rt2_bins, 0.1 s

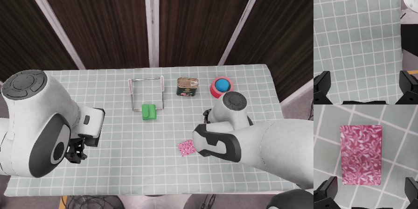R 462 -196 31, 1 -2 -100, -91 -42 0, 84. L 319 241 289, -6 0 -100, -100 2 6, 85. Camera 192 9 907, 40 4 -92, 8 -100 -1

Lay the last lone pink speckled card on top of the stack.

0 131 125 127 128 128 128 0 128 128 128 128 128 128 0
